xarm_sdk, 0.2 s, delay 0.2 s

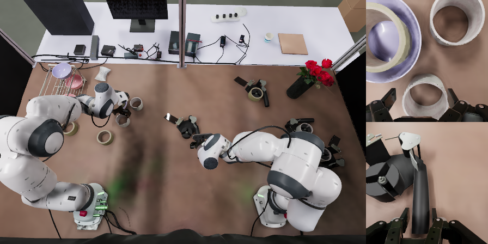R 341 -113 26, 56 7 -83, 11 -99 0, 42. L 507 412 55, 1 0 -100, -22 -98 0, 87. Camera 3 3 1182, 38 -1 -92, 1 -100 1
right.set_servo_cartesian([341.1, -112.7, 26.4, -179.7, -34.2, 6.2])
right.set_gripper_position(410)
left.set_servo_cartesian([506.9, 411.6, 55.4, -179.8, -0.4, -12.8])
left.set_gripper_position(848)

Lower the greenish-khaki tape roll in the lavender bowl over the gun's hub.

right.set_servo_cartesian([341.2, -112.7, 25.8, -179.7, -34.2, 6.1])
right.set_gripper_position(411)
left.set_servo_cartesian([565.8, 454.8, 121.5, -180.2, 0.0, -20.1])
left.set_gripper_position(460)
